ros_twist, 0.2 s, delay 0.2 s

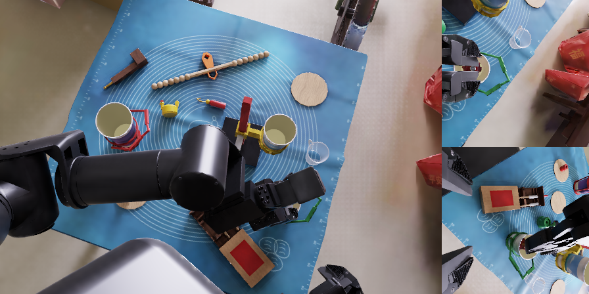R 201 -144 104, 33 48 -81, 84 -53 2, 82. L 335 -62 103, 36 -35 -87, -70 -71 -1, 8. Camera 165 10 941, 25 12 -96, 43 -90 0

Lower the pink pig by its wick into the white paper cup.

right_twist: {linear: {x: 0.000, y: 0.000, z: 0.000}, angular: {x: 0.00, y: 0.00, z: 0.00}}
right_gripper: {position: 0.082}
left_twist: {linear: {x: -0.001, y: 0.001, z: -0.021}, angular: {x: 0.00, y: 0.00, z: 0.00}}
left_gripper: {position: 0.000}
